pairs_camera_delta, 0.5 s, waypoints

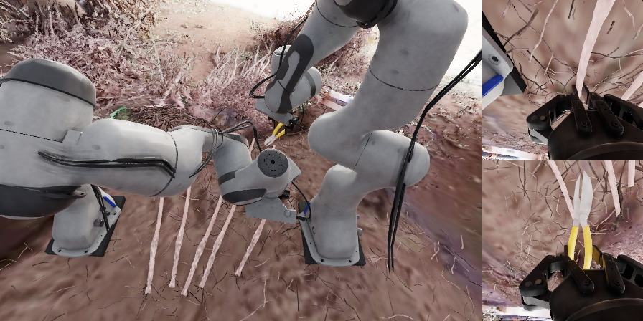R 164 -130 1029, 9 58 81, -76 -48 43, 49. L 94 127 878, 7 36 93, -98 -15 13, 16. Camera 773, 0 -65 -76

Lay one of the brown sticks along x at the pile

R: position x=+88 y=-16 z=+3 rotation rx=+1.2 ry=+0.1 rz=-0.5 grip=-41 | L: position x=+0 y=-2 z=-1 grip=-15
